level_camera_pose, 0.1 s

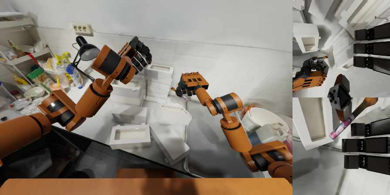R 261 490 531, -5 98 -18, -80 -14 -59, 12, tips -134 -59 125, -125 -84 110, -87 -99 113, -68 -126 102. L 3 266 557, 78 63 -2, -54 68 50, 46, tips -134 61 128, -139 112 128, -116 140 126, -90 162 115. Base. Head 0 45. Camera 708, 0 70 72, 100 0 0
R565622383495598482420486441012t500500500i500500500m500500500r500500500 L501566389578563498446568550046t500500500i500500500m500500500r500500500 B500500500 E500500

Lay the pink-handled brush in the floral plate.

R564621382493598484420485442011 L501567389578563499446568550045
